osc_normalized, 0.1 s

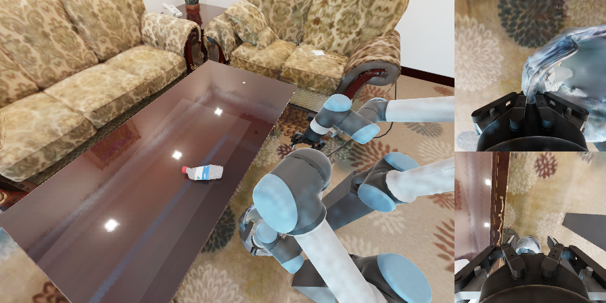R 360 -170 622, 12 2 -99, -97 -21 -12, 73. L 357 252 288, 1 0 -100, 0 -100 0, 6. Camera 408 473 1297, 30 -52 -80, -86 -51 1

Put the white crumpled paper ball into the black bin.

[0.000, 0.000, 0.000, 0.000, 0.000, 0.000, -0.71, -0.054, 0.069, -0.047, 0.000, 0.000, 0.000, 1.00]
